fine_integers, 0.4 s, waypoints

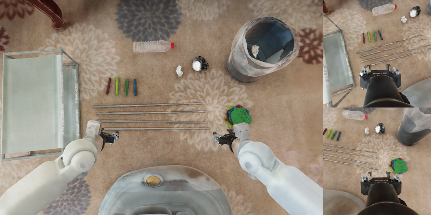R 317 -308 171, 29 4 -96, 16 -99 0, 62. L 344 181 170, 29 -8 -96, -27 -96 0, 61. Camera 309 -32 1063, 14 -2 -99, -4 -100 1
31652,-30774,17068,-30772,-2425,-4652,6155,34364,18085,16987,30405,-4140,4608,6130

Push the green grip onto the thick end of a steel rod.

32610,-20876,13737,-29264,-8174,-4254,2160,41800,16736,12520,30811,-3307,3434,2404
